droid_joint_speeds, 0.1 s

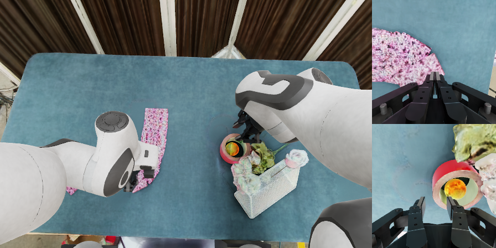R joints 9 6 -12 -148 39 142 2, 418 -220 89, -5 36 -93, -99 -12 1, 35. L joints -16 -1 -9 -165 -11 150 31, 254 121 49, -26 1 -97, -97 1 26, 1. Camera 154 -39 846, 35 0 -94, 2 -100 1

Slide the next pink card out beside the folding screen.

[0.00, 0.00, 0.00, 0.00, -0.01, -0.01, 0.00, 0.59, 0.00, 0.08, 0.00, 0.01, 0.03, 0.08, -0.03, 1.00]
